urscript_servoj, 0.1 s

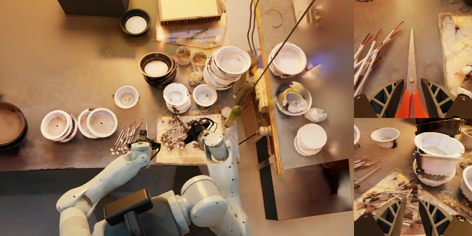R joints -123 -75 119 -127 -1 44 43, 331 -301 96, 69 23 -68, 31 -95 -1, 18. L joints 54 -78 -11 -92 -92 32 71, 362 -99 5, 43 -18 -88, -38 -92 0, 27. Camera 5 -115 1377, 28 -12 -95, -39 -92 0
servoj([-2.1470, -1.3105, 2.0718, -2.2243, -0.0243, 0.7747, 0.7584]) # right
rq_move(197) # right
servoj([0.9351, -1.3691, -0.1981, -1.6133, -1.6131, 0.5589, 1.2330]) # left
rq_move(169) # left

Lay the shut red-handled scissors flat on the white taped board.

rq_move(201) # right
servoj([0.9368, -1.3706, -0.1950, -1.6120, -1.6113, 0.5557, 1.2325]) # left
rq_move(255) # left
